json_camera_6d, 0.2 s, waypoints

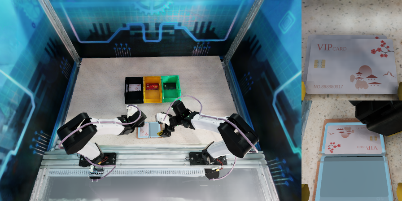R 46 153 937, -77 35 53, -3 -86 52, 80. L -105 109 1009, 2 -18 98, 100 1 -2, 84. Camera 942, -1 -50 -86
{"right": {"position": [0.046, 0.153, 0.937], "rotation": [-0.635, -0.382, -0.671, -0.031, -0.856, 0.516], "gripper": 0.080}, "left": {"position": [-0.105, 0.109, 1.009], "rotation": [0.005, -0.984, -0.176, 1.000, 0.009, -0.022], "gripper": 0.084}}

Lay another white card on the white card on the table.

{"right": {"position": [0.046, 0.153, 0.937], "rotation": [-0.635, -0.382, -0.671, -0.031, -0.856, 0.516], "gripper": 0.080}, "left": {"position": [-0.107, 0.101, 1.011], "rotation": [-0.011, -0.977, -0.213, 1.000, -0.014, 0.010], "gripper": 0.081}}
